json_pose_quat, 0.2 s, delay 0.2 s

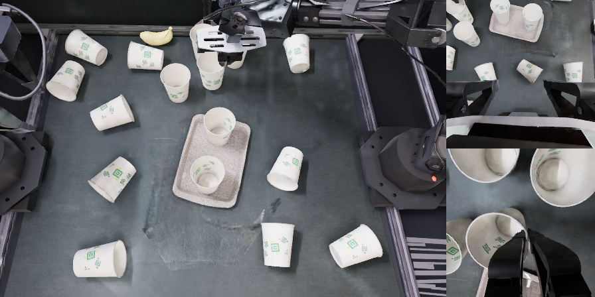R 258 -43 88, 24 12 -96, 12 -99 -9, 1. L 14 272 279, 0 -48 -88, -100 -2 1, 63. Camera -244 0 711, 40 -5 -92, -2 -100 5
{"right": {"position": [0.258, -0.043, 0.088], "rotation": [0.053, -0.989, -0.056, -0.126], "gripper": 0.001}, "left": {"position": [0.014, 0.272, 0.279], "rotation": [0.177, 0.692, -0.678, 0.173], "gripper": 0.063}}

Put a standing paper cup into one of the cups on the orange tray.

{"right": {"position": [0.192, -0.026, 0.164], "rotation": [0.086, -0.972, -0.180, -0.127], "gripper": 0.000}, "left": {"rotation": [0.177, 0.692, -0.678, 0.174]}}
